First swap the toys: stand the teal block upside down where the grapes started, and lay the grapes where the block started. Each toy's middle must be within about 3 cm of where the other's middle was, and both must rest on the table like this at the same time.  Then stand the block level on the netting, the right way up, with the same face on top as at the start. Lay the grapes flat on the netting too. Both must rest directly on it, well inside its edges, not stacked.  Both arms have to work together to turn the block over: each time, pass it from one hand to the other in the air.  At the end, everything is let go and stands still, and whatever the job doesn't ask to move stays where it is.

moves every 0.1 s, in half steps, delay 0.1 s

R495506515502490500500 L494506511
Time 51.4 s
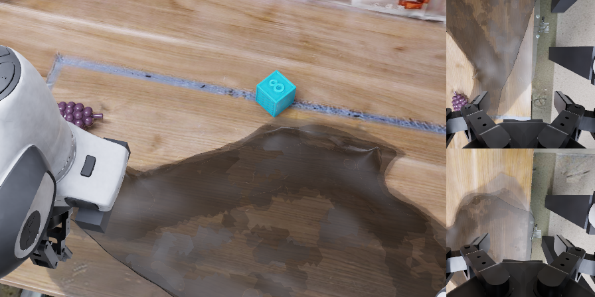C562 R576686290502600501479501402085e549602174 L455682321502600505477505403085e428602202

R488512531504480497500 L490512522
R480522553505472497500 L483522536500498498500
R480526561505466495500 L482524540497498496500
R479524566507464496500 L478524545
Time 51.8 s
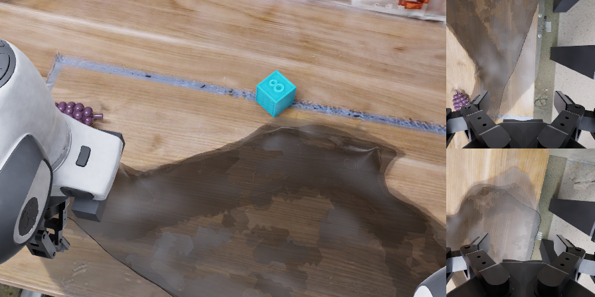C562 R572689297503600504496505400085e551600178 L453685325503600504478505403085e428600206

R478524564507464496500 L481524547499500496500
R478524564507464496500 L481526549499498496500
R480524565507464494500 L479526547
R480524565507464494500 L479524547497498496500
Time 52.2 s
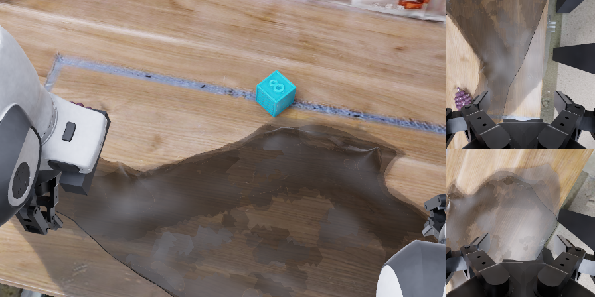C562 R567694310504599511523510403085e555596189 L448691334505600504479505402085e430597217

R478524564507464496500 L481524547
R478524564507462496500 L481526547499500496500
R480524565507462496500 L479526549499500496500
R479526566505464497500 L479526547499498494500
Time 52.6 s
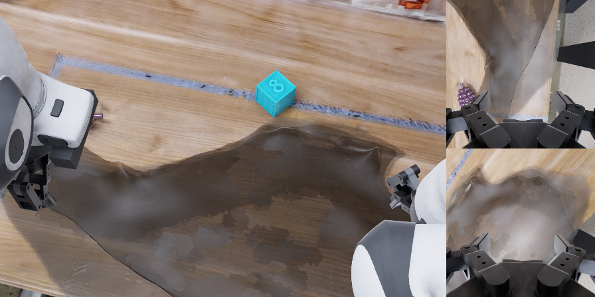C562 R562699323503598518550514414085e557594202 L444696344507600503480504402085e431594229

R478526564505464497500 L479526547
R477524566507464496500 L481526547499498496500
R478524564507464496500 L483526546
R478524564507464496500 L479526549497500496500
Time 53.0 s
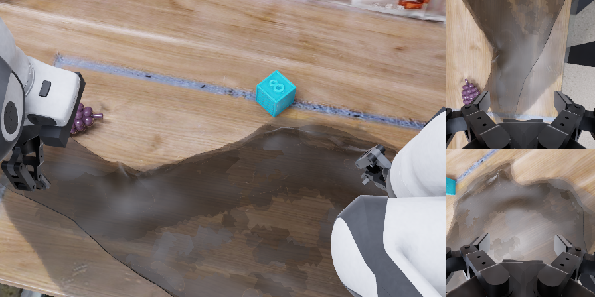C562 R558704336501597523572515432085e558594215 L439702353510600502482504402085e432594241

R477526566507464496500 L479526547497498496500
R477524566508464498500 L479526549497498495500
R476526564506464499500 L481526549
R478524564507462496500 L481526547499500496500
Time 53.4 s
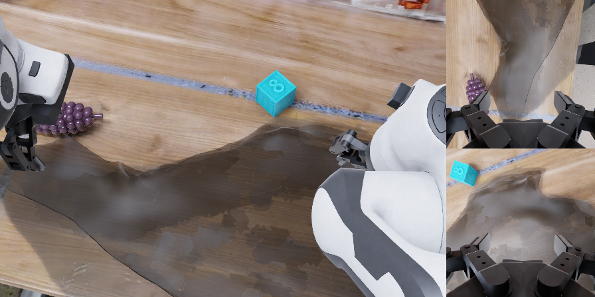C562 R552709349496596528588516455085e557596229 L435707363512599500483502401085e433595254

R477524566507462496500 L481526547499498496500
R474526564507464496500 L479526547
R477524566505464497500 L479526549499498496500
R477524566507464496500 L481526549
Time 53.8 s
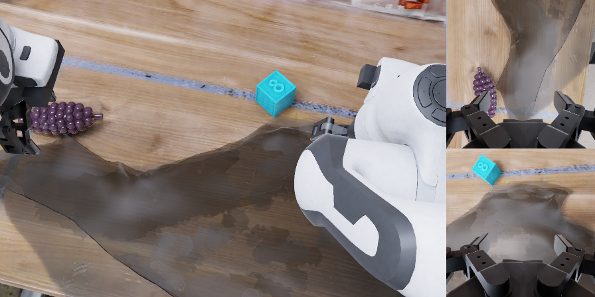C562 R547714362491595531597515482085e555600241 L430713372514599500485502401085e434599265

R477524566508464498500 L481526547497500495500
R476526564508464498500 L481526547
R477526566505464497500 L481526549497498496500
R477524566507464496500 L479526547499498496500
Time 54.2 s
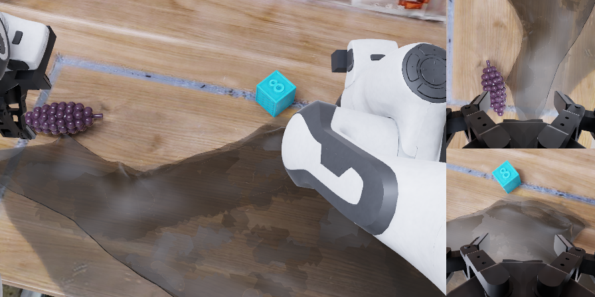C562 R542719375485593533599512510085e555607253 L426718381517599499486501401085e435604276

R474524564505462497500 L480526545499498494500
R476526564506462499500 L480524543
R477524566506464499500 L486522542497500496500
R478522562508466498500 L491518535
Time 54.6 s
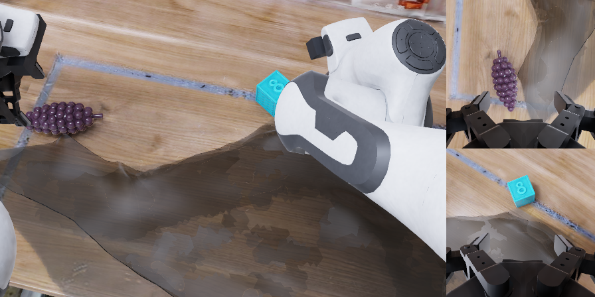C562 R537724388479592533592508537085e557615264 L422723390519598499487501401085e434610286

R478522553505468497500 L490514531499500496500
R482518544504474497500 L489512525
R486516542504478497500 L492512522
R488512533504482499500 L496512519500498498500
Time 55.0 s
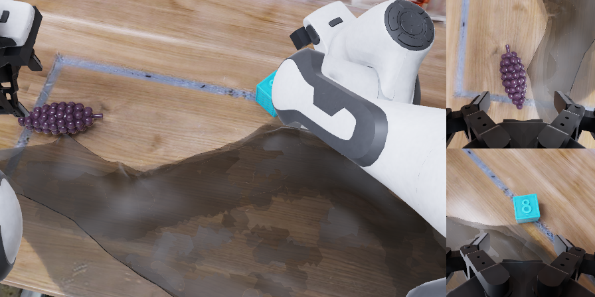C562 R533728398474591531582504557085e559624273 L419726396520598498488501401085e433614291

R489510527502484500500 L497510517
R494508522502486500500 L495508513
R496506521502490498500 L495506513
R495508517502492498500 L496508513498500498500
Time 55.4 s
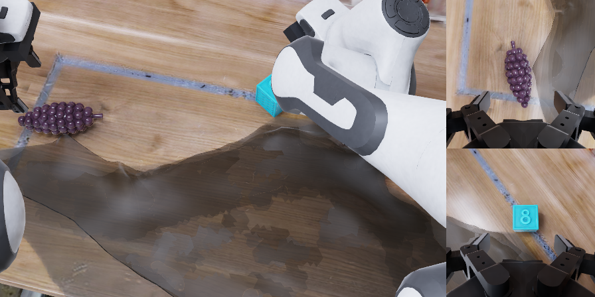C562 R531730403471591530576502565085e560629277 L418728399521598498489501401085e432617294

R493508514500492500500 L498508513
R494506511500492500500 L498506511
R498506513502492500500 L498504509
R496506513502492500500 L498504509
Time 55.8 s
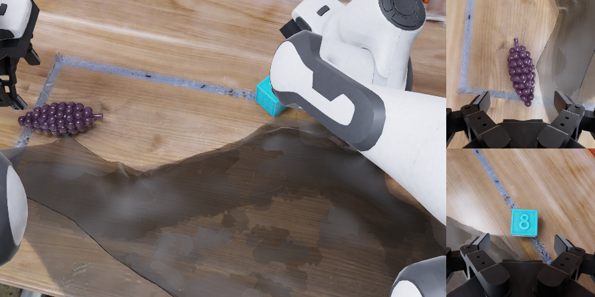C562 R530731406470591530572501570085e561632279 L417729401521598498489500401085e431619296

R494508511500494500500 L498506511499500496500
R499504506 L501506506
R501502504
hold
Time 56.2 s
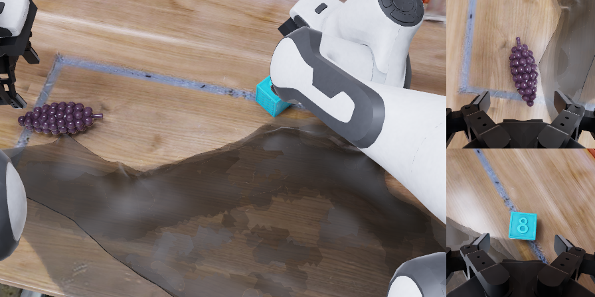C562 R530732408469591529570500572085e561635280 L416730402522597497489500401085e431620298

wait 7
R498516502498502498500 L505516497500494500500
R495532505495506495500 L513532495500486500500
R490550510494508491500 L521552492500482502500
R487556515494508491500 L525560491500480502500
